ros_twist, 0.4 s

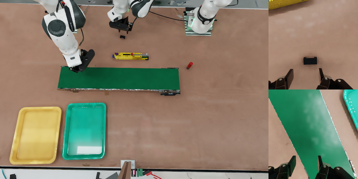R 438 -285 165, 0 0 -100, 90 -43 0, 50. L 96 -56 62, -2 0 -100, -23 -97 0, 57. Camera 865 19 1036, -32 1 -95, -1 100 1

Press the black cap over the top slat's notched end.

right_twist: {linear: {x: -0.001, y: 0.001, z: -0.001}, angular: {x: 0.00, y: 0.00, z: 0.00}}
right_gripper: {position: 0.049}
left_twist: {linear: {x: 0.000, y: 0.000, z: -0.028}, angular: {x: 0.01, y: 0.01, z: 0.00}}
left_gripper: {position: 0.057}
